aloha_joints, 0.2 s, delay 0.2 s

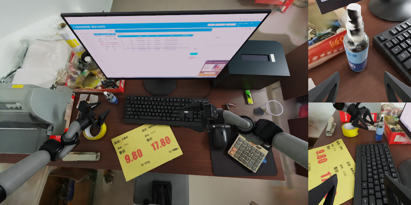R joints -49 62 -79 -101 44 -25 -43, 357 -48 175, 1 95 -31, 100 -1 0, 65. L joints -29 79 -71 -93 58 -29 -14, 407 318 73, 73 -48 -49, -55 -83 0, 61. Camera 280 48 650, 27 4 -96, 4 -100 -3
[-0.512, 1.386, -1.241, -1.623, 1.006, -0.507, -0.241, 0.68, -0.855, 1.083, -1.378, -1.767, 0.770, -0.445, -0.745, 0.72]

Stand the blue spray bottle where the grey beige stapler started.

[-0.566, 1.490, -1.278, -1.703, 1.030, -0.505, -0.263, 0.69, -0.855, 1.083, -1.378, -1.767, 0.770, -0.445, -0.745, 0.72]
